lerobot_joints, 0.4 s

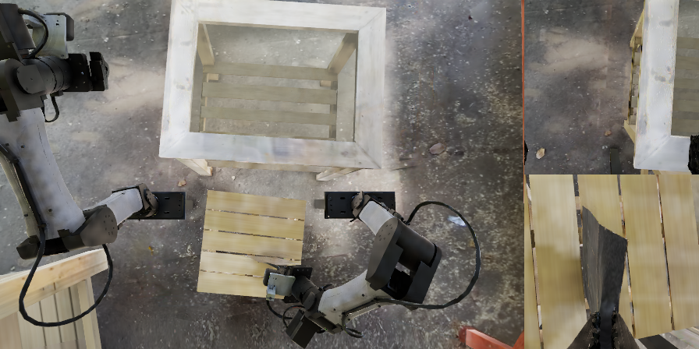R joints 146 104 53 -38 31 65, -185 -75 5, 30 43 -85, 95 -23 22, 8. L joints 12 77 99 -84 6 10, 276 352 315, 48 1 -88, 1 -100 0, 94. Camera 6 9 941, 9 -3 -100, 0 -100 3
{"right_j1.pos": 145.5, "right_j2.pos": 104.2, "right_j3.pos": 52.9, "right_j4.pos": -38.1, "right_j5.pos": 31.3, "right_j6.pos": 65.0, "right_grip.pos": 9, "left_j1.pos": 12.2, "left_j2.pos": 76.5, "left_j3.pos": 99.5, "left_j4.pos": -84.0, "left_j5.pos": 5.9, "left_j6.pos": 9.6, "left_grip.pos": 100}

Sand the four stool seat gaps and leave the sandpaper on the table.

{"right_j1.pos": 145.6, "right_j2.pos": 104.7, "right_j3.pos": 52.3, "right_j4.pos": -37.0, "right_j5.pos": 31.1, "right_j6.pos": 65.1, "right_grip.pos": 0, "left_j1.pos": 12.2, "left_j2.pos": 76.5, "left_j3.pos": 99.5, "left_j4.pos": -84.0, "left_j5.pos": 5.9, "left_j6.pos": 9.6, "left_grip.pos": 100}
